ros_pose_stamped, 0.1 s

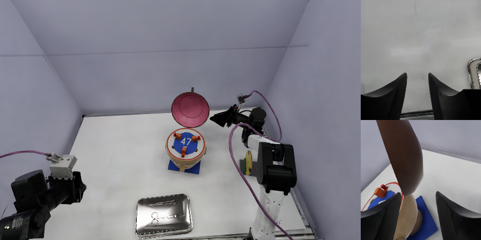R 539 -231 207, 58 81 5, 70 -47 -54, 54. L 216 324 218, 76 -7 -64, -9 -100 -1, 35. Camera -46 -53 878, 65 -1 -76, -4 -100 -2
right_pose: {position: {x: 0.5393, y: -0.2311, z: 0.2075}, orientation: {x: -0.676, y: -0.128, z: -0.525, w: 0.501}}
right_gripper: {position: 0.0536}
left_pose: {position: {x: 0.2159, y: 0.3245, z: 0.2182}, orientation: {x: 0.905, y: -0.043, z: 0.423, w: 0.017}}
left_gripper: {position: 0.0348}

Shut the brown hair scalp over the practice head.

right_pose: {position: {x: 0.5385, y: -0.2310, z: 0.2268}, orientation: {x: -0.658, y: -0.150, z: -0.551, w: 0.491}}
right_gripper: {position: 0.0539}
left_pose: {position: {x: 0.2160, y: 0.3245, z: 0.2181}, orientation: {x: 0.905, y: -0.043, z: 0.423, w: 0.017}}
left_gripper: {position: 0.0358}
